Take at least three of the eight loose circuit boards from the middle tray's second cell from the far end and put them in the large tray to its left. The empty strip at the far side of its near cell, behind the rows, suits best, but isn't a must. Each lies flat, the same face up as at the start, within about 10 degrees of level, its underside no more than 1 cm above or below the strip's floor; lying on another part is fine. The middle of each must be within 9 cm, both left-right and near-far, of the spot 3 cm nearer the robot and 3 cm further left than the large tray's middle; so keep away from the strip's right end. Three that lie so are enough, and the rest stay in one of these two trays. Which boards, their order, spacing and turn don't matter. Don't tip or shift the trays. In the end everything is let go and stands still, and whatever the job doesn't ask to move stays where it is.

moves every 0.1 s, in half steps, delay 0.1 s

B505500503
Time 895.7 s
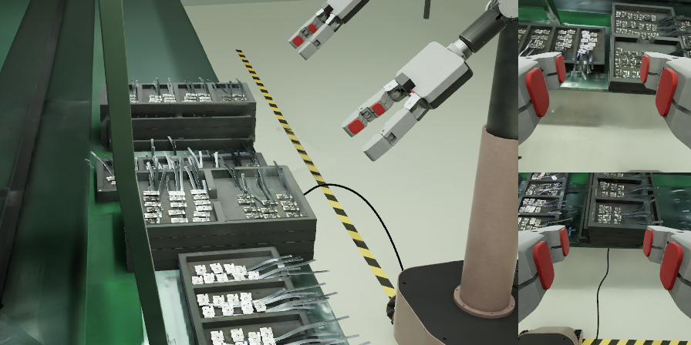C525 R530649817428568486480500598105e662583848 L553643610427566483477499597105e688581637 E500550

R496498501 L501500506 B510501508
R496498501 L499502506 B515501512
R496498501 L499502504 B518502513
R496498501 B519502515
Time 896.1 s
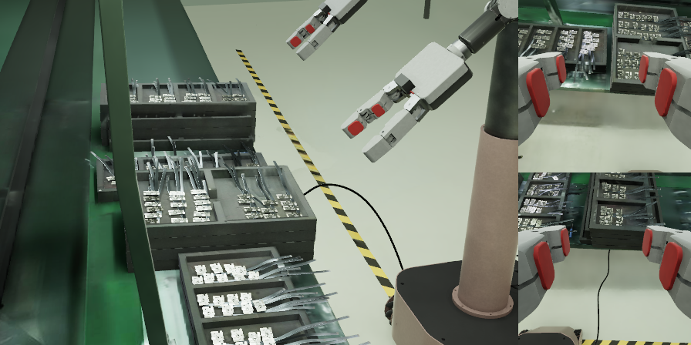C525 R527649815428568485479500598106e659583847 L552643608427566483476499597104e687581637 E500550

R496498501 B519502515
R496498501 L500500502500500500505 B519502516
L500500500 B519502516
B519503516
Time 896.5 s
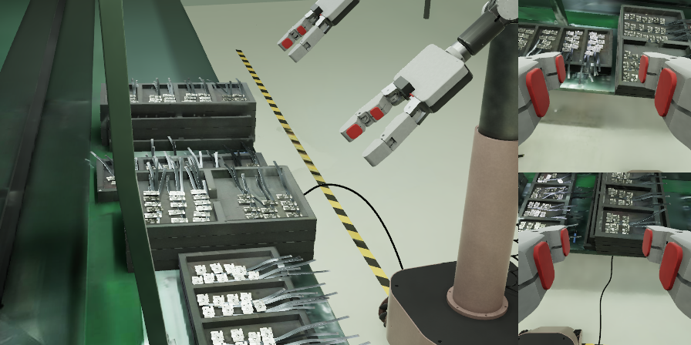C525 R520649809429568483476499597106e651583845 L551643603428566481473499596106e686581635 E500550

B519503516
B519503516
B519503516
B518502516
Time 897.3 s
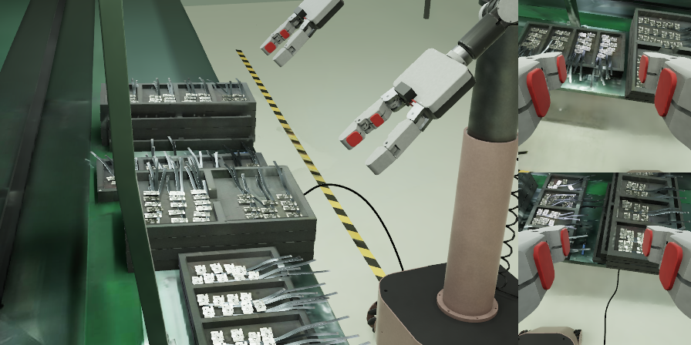C525 R507649796430568479471499596106e636583840 L551643592429566476468499595106e683581633 E500550

B519503516
B519503516
B519502515
B519502516
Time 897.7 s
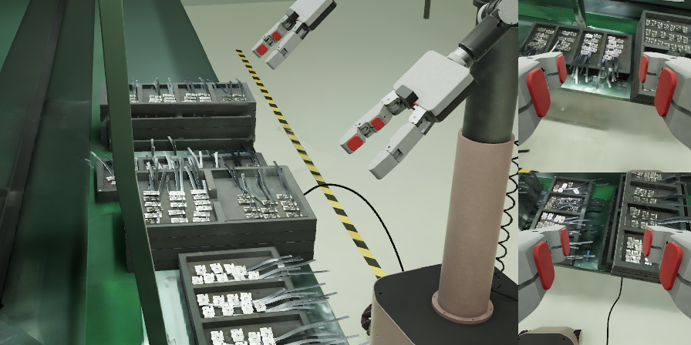C525 R501649789431568477468499595106e629583837 L551643587430566474465499594106e682581631 E500550

B519502516
B519502516
B519502516
B519502516
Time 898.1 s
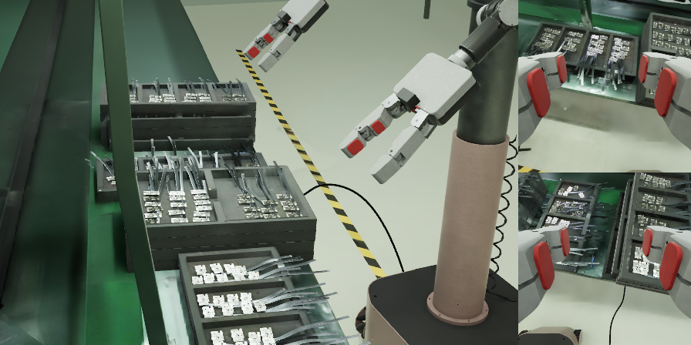C525 R495649782431568475465499594106e621583834 L551643581430566472462499592106e680581630 E500550

B519503516
B519503515
B519503515
B519502516
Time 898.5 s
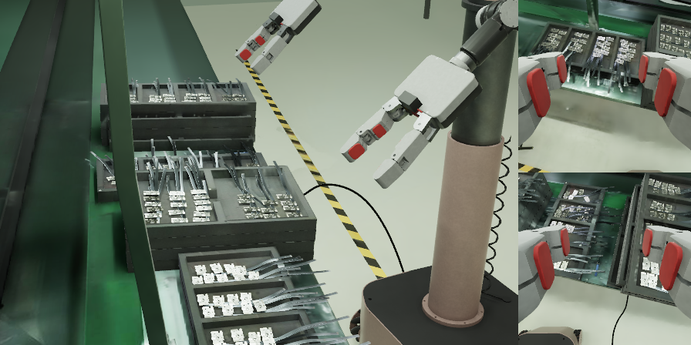C525 R490649775432568473462499593106e614583830 L551643576431566470459499591106e679581628 E500550

B518502516
B518502516
B518502516
B519502516
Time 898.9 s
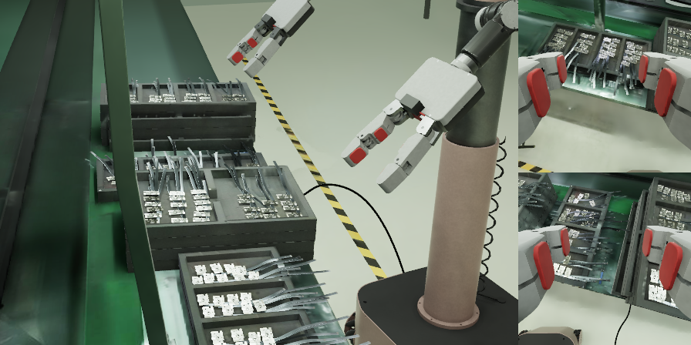C525 R484649768433568471459499591106e607583827 L552643571432566468457499590106e678581626 E500550

B519502516
B519503516
B519503516
B519503515
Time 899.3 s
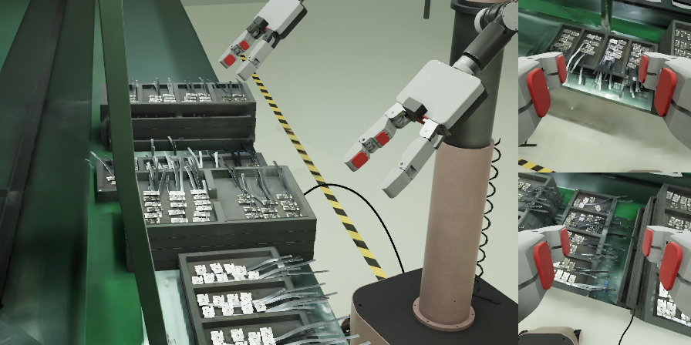C525 R479649760434568469457499590106e600583823 L553643565433566466454499589106e677581625 E500550

B519502515
B519502515
B519502516
B519502516
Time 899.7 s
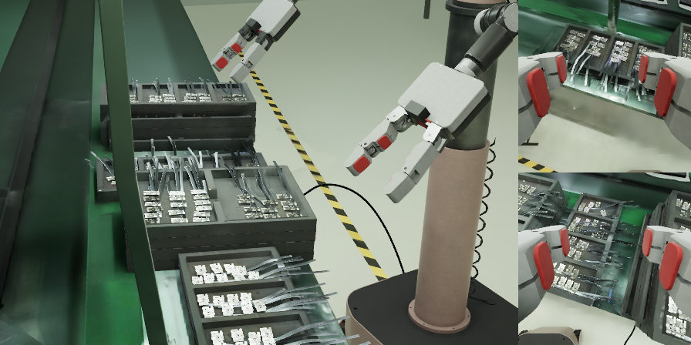C525 R474649753435568467454499589106e593583819 L553643560434566464451499587106e676581623 E500550

B519502516
B519502516
B519502516
B519502516
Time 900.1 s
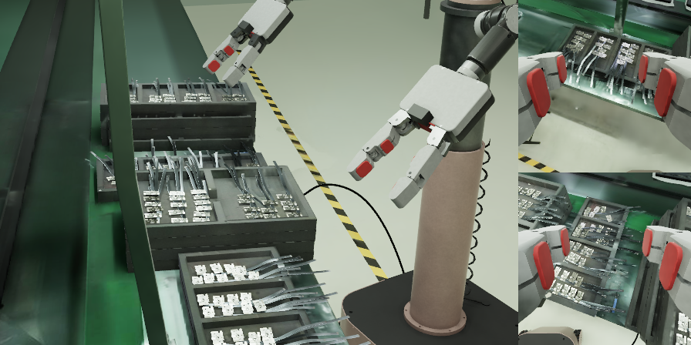C525 R469649745436568465451499587106e586583815 L554643555435566462449499586106e675581622 E500550

B519502516
B519503516
B519503516
B519503515
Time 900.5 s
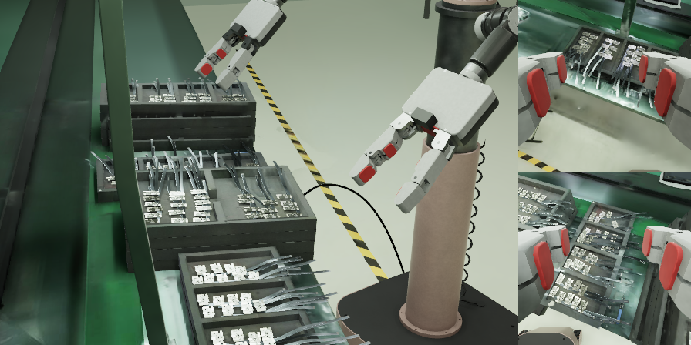C525 R465649737437568463449499586106e579583810 L555643549437566460446499584106e674581620 E500550

B519502515
B519502515
B519502516
B519502516
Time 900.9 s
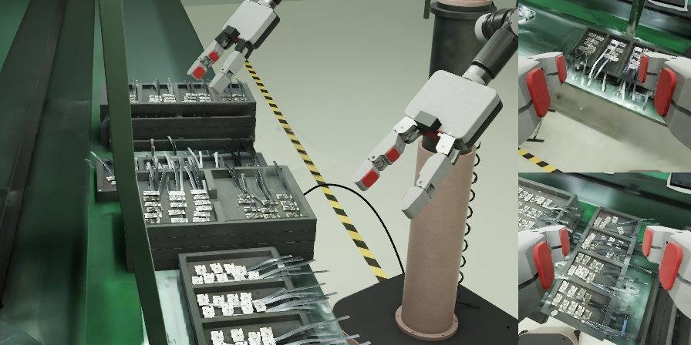C525 R460649729438568461446499584106e573583805 L556643544438566458444499583106e673581618 E500550

B519502516
B519502516
B519502516
B519502516
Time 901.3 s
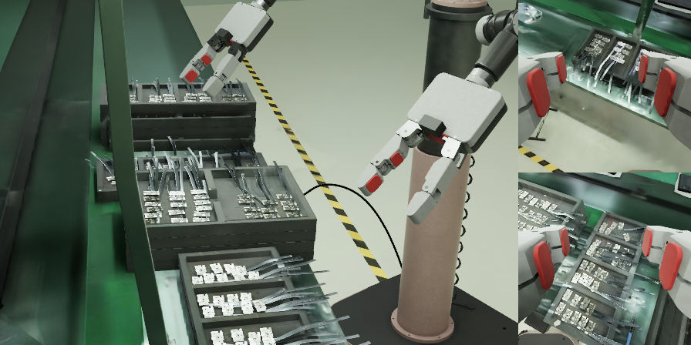C525 R456649721439568459444499583106e567583801 L558643539439566457441499581106e672581616 E500550

B519502516
B519502516
B519502516
B519502516
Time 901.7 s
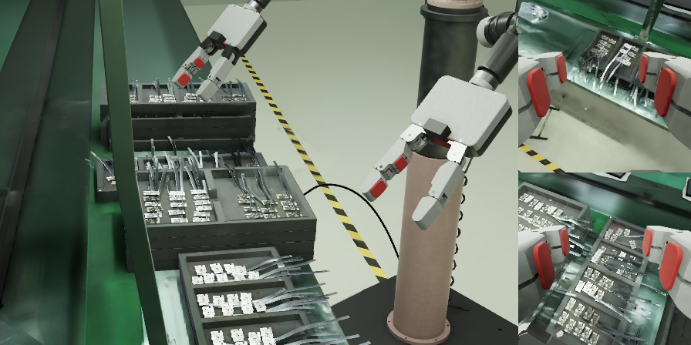C525 R452649713440568457441499581106e560583796 L559643534440566455439499579106e671581614 E500550

B519502515
B519502515
B519502516
B519502516
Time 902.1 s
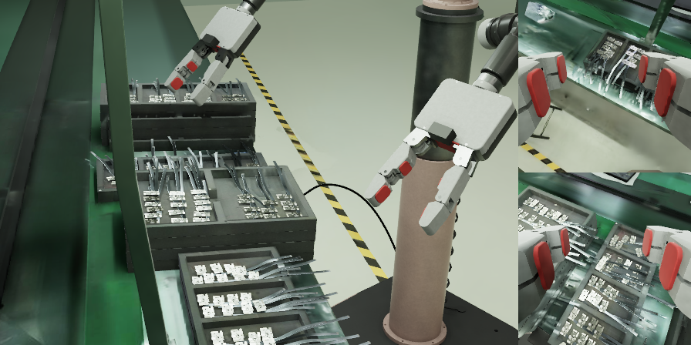C525 R449649705442568456439499579106e554583790 L561643529442566453437499577106e670581613 E500550

B519502516
B519503516
B519503516
B519502516
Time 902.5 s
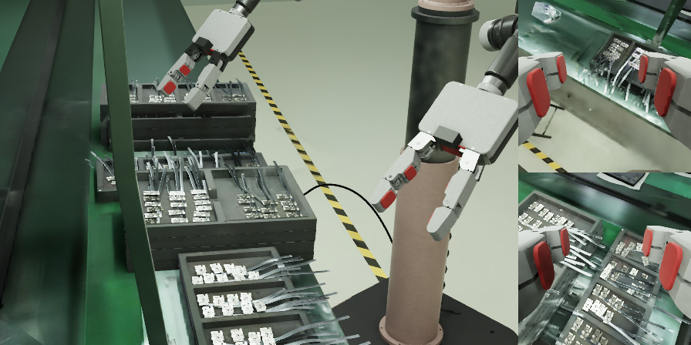C525 R446649696443568454437499577106e548583785 L563643524443566451434499575106e670581611 E500550

B519502516
B519502516
B519502515
B519502515
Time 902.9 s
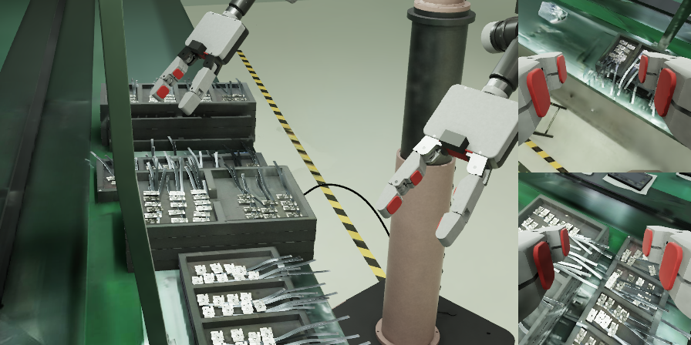C525 R442649687444568452434499575106e542583779 L565643519445566450432499573106e669581609 E500550

B519502515
B519502516
B519502516
B519502516
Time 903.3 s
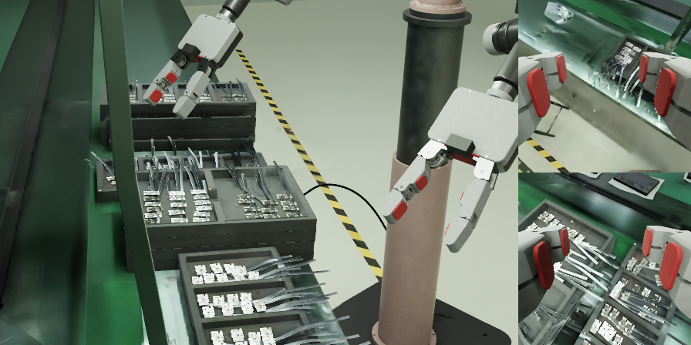C525 R440649679446568451432499573106e537583774 L567643514446566448430499571106e668581607 E500550

B519502516
B519502516
B519502516
B519502516
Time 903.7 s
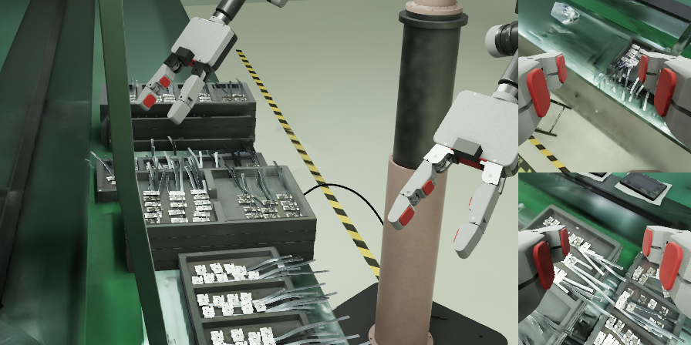C525 R437649670447568449430499571106e531583768 L569643509448566446428499569106e668581605 E500550

B519502516
B519502516
B519502516
B519502515
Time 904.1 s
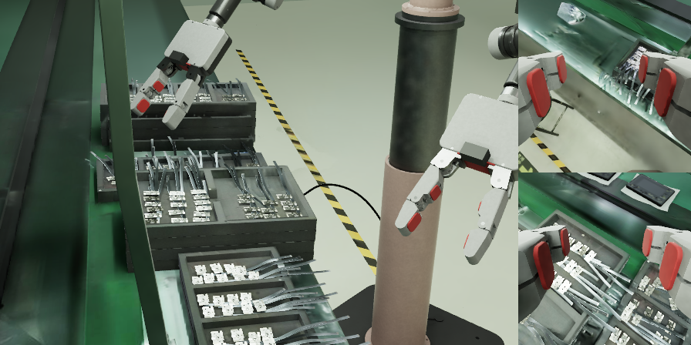C525 R435649661449568447428499569106e526583762 L572643504449566445426499567106e667581603 E500550

B519502515
B519502515
B519502516
B519502516
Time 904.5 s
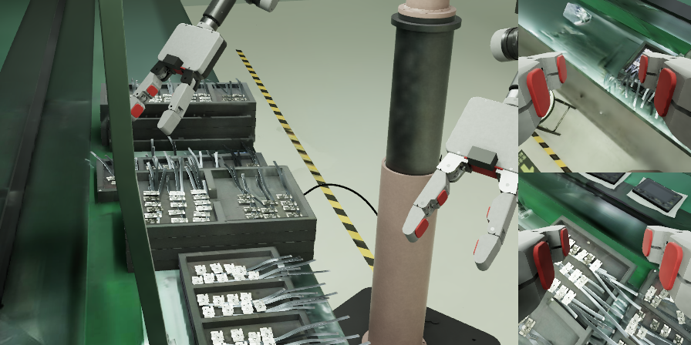C525 R433649652450568446426499567106e521583756 L574643499451566443424499565106e667581601 E500550

B519502516
B519502516
B519502516
B519502516
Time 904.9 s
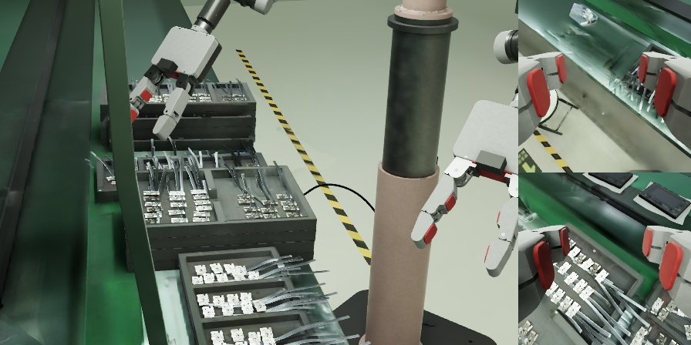C525 R431649643452568444424499565106e516583749 L577643495453566442422499563106e667581599 E500550

B519502516
B519502516
B519502516
B519502516
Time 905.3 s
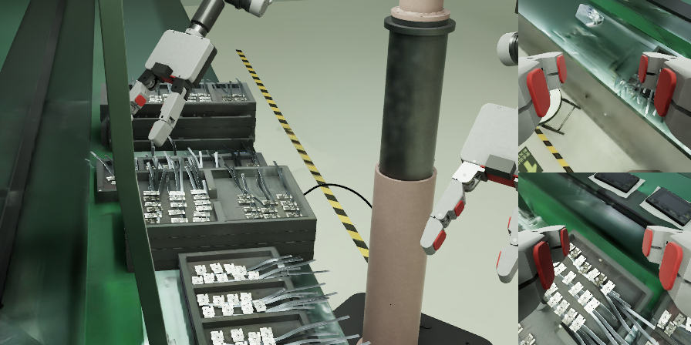C525 R429649634454568443422499563106e511583743 L580643490454566441420499560106e666581597 E500550

B519502515
B519502515
B514501511
B509500508
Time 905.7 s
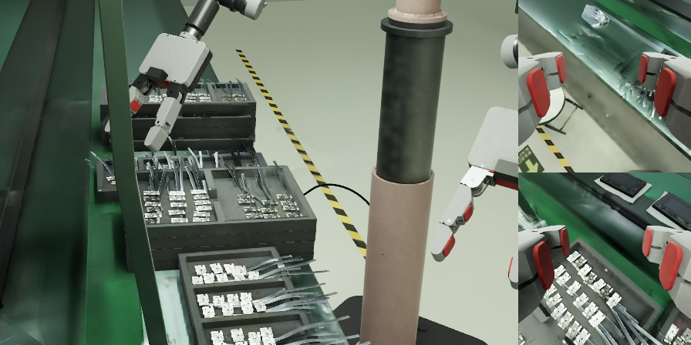C525 R428649625455568442420499560106e507583736 L583643485456566439418499558106e666581595 E500550

hold
hold
hold
hold
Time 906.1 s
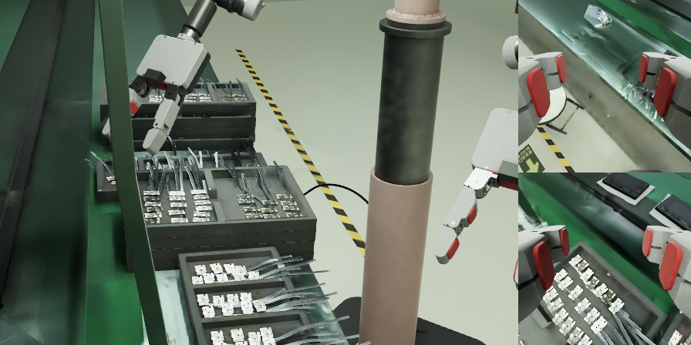C525 R428649623456568441420499559106e506583734 L584643484457566439418499557106e666581595 E500550

hold
hold
hold
R500506507e498500504
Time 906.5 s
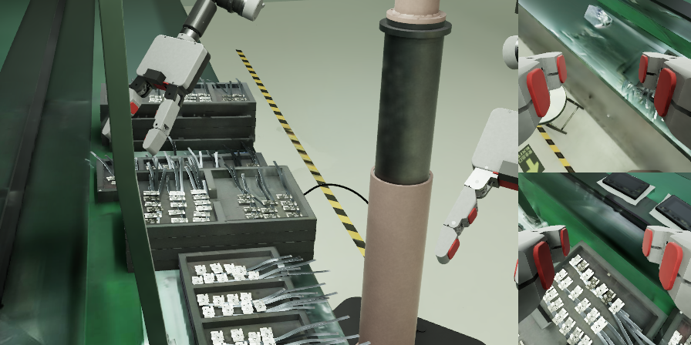C525 R428649622456568441420499559106e505583734 L584643484457566439418499557106e666581595 E500550

R501526529503502493500e489498520
R502550559507506485500e476494536
R500566588509510481500e465486551
R499578613512512479500e455478565
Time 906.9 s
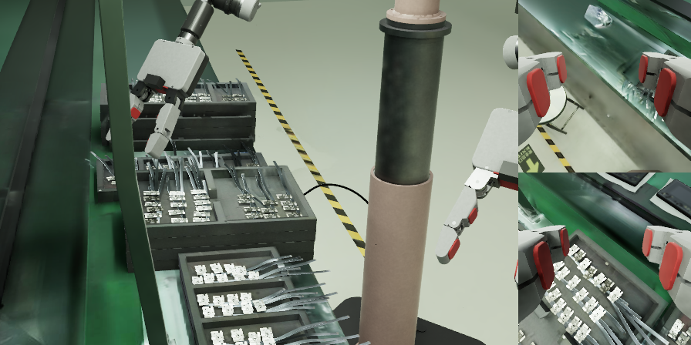C525 R428656631460573444422504562106e502581740 L584643484457566439418499557106e666581595 E500550

R499582635516514474500e445468572
R498576650517518471500e438458575
R496566659519522472500e433446576
R497554663521524473500e429436569
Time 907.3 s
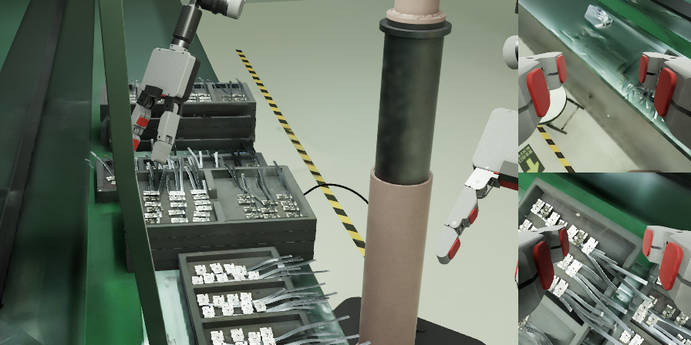C525 R429673660470585458432512573106e490574754 L584643484457566439418499557106e666581595 E500550

R497538660521526473500e427428560
R500524654522526475500e426422547
R500510639521526478500e426418534
R504500624522524480500e430420519
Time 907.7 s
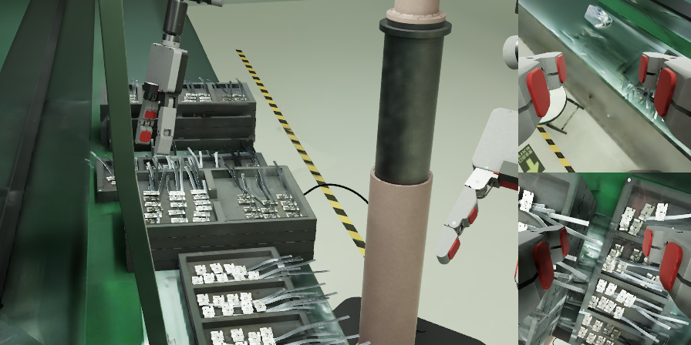C525 R429680693481595477452512587106e475559766 L584643484457566439418499557106e666581595 E500550

R504492607521524481500e436424506
R506486586519522485500e444432497
R508484568516518489500e453442492
R509486552513514491500e463452489
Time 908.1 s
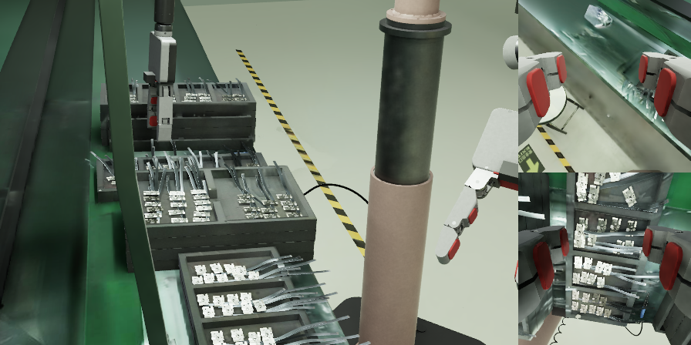C525 R431678714492599493470504595106e463544767 L584643484457566439418499557106e666581595 E500550

R508488536510510493500e473466489
R505494521505506497500e485480493
R500498507e493492497
hold
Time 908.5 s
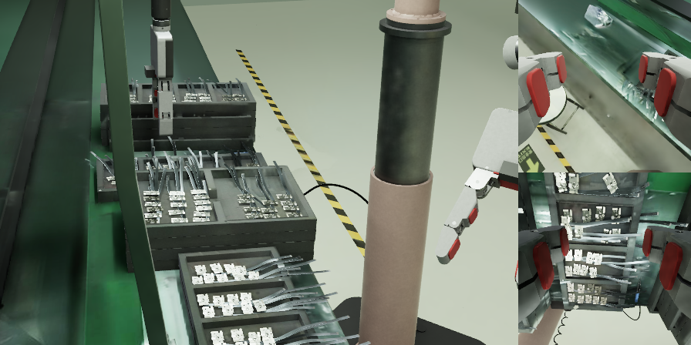C525 R432676721495600499476500597106e457537765 L584643484457566439418499557106e666581595 E500550

hold
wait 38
R494504502e499504498
R478514510501504502500e504514499
R460526520501506504500e510526498
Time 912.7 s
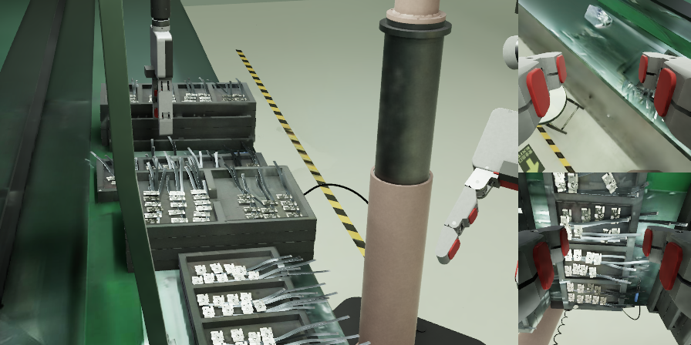C525 R431677721495600499477500597106e458538765 L584643484457566439418499557106e666581595 E500550

R454540525499508506500e515538497
R456552528501510504500e518548490
R467560523501508502500e518554480
R481564511e517556471
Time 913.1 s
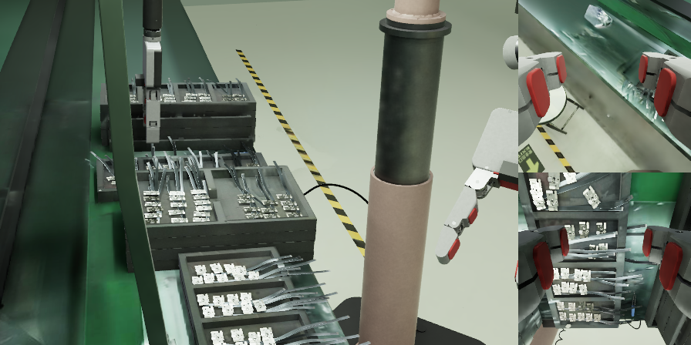C525 R422686727492600501482498598106e460546763 L584643484457566439418499557106e666581595 E500550

R494566499498502497500e515554465
R506562488e513550459
R512552479498500497500e510542462
R513540481498496497500e506530467
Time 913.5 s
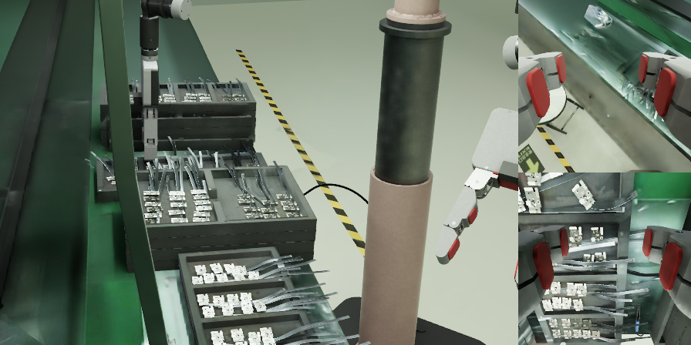C525 R421699728494600500483499598106e463556757 L584643484457566439418499557106e666581595 E500550

R510524486e503518476
R504508492e502508489
hold
hold
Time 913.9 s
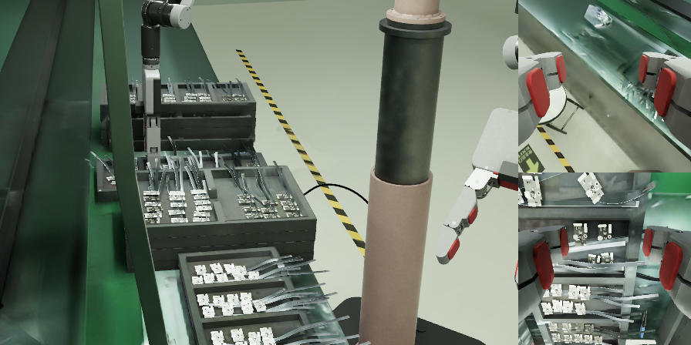C525 R423703725495600499481500598106e464560753 L584643484457566439418499557105e666581595 E500550

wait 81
R498504501500502500460
R500508503501506502460
R498508501501504502467
R502506499500500500467
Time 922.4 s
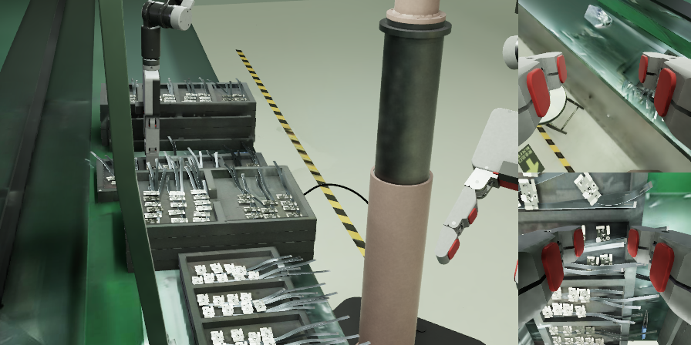C525 R422704726494600500484499599052e465561752 L584643484457566439418499557106e666581595 E500550

R500506500500500500495
R500508500
R500510500
R500512500
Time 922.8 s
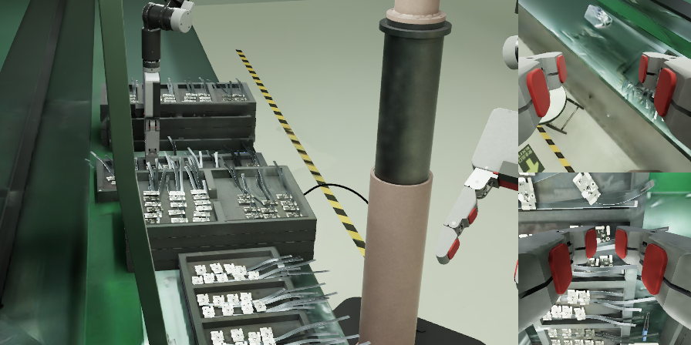C525 R422705726494600500484499599031e465561751 L584643484457566439418499557105e666581595 E500550

R500514500
R502516499
R500516497
R499518498
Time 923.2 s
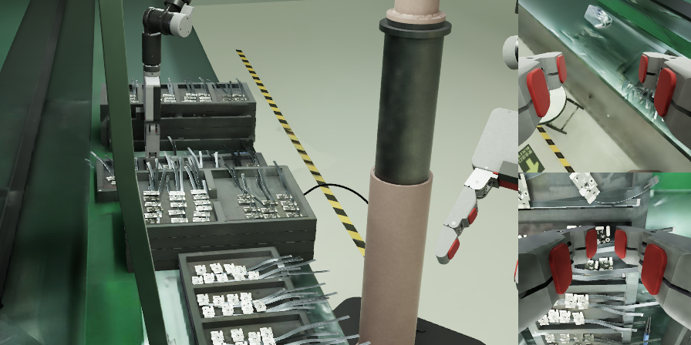C525 R422708726494600500484499599030e465563749 L584643484457566439418499557106e666581595 E500550

R499512498
R502508499
R500506500
hold
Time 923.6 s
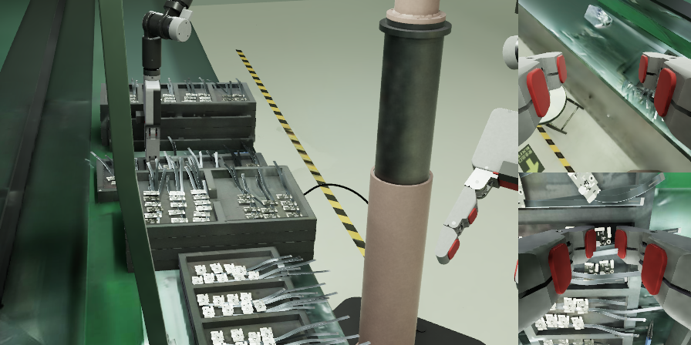C525 R422711726494600500484499599031e465564746 L584643484457566439418499557105e666581595 E500550

R500502500500500500496
R500504500
hold
hold
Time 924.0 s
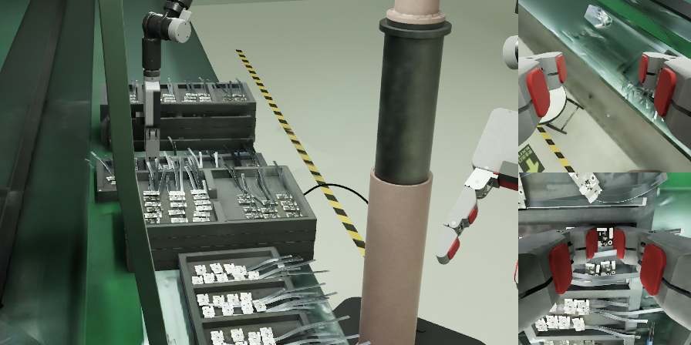C525 R422711725494600500484499599026e465564745 L584643484457566439418499557106e666581595 E500550

R500502500
hold
R500502500500500500495
R500502500500500500495
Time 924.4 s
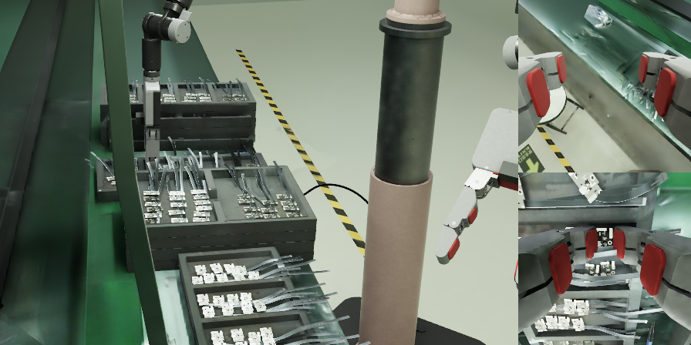C525 R422711725494600500484499599024e465565745 L584643484457566439418499557106e666581595 E500550

R502502499500500500496
R500502500500500500495
hold
hold
